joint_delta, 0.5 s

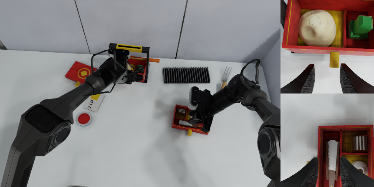R joints -1 113 -72 31 60 -98, 353 -208 70, -6 47 -88, 98 -15 -14, 28. L joints -31 136 -112 17 45 -34, 517 52 68, 48 -6 -88, -9 -100 2, 32. Camera 11 -37 827, 50 2 -87, 5 -100 0

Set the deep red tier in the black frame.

R500500500500500500499 L496492504495501505501
